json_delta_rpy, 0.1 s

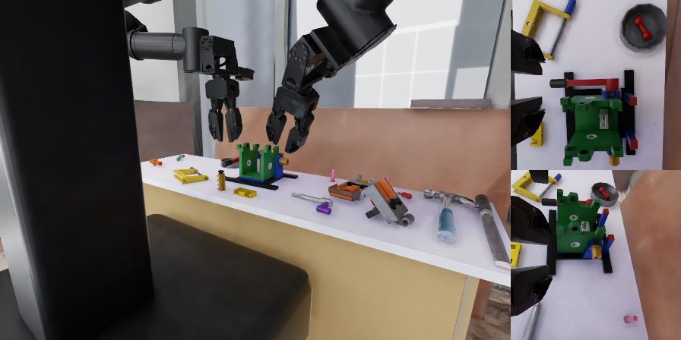R 232 -129 128, 35 44 -83, 3 -89 -46, 28. L 217 51 133, 2 -4 -100, 0 -100 4, 30. Camera -368 -459 231, 80 55 -25, 57 -82 0

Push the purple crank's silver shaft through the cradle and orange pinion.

{"right": {"position": {"x": -1.7, "y": -6.0, "z": -2.9}, "rotation": {"roll": -0.6, "pitch": 1.4, "yaw": -4.0}, "grip": 0.34}, "left": {"position": {"x": 0.1, "y": 0.0, "z": 0.4}, "grip": 0.38}}
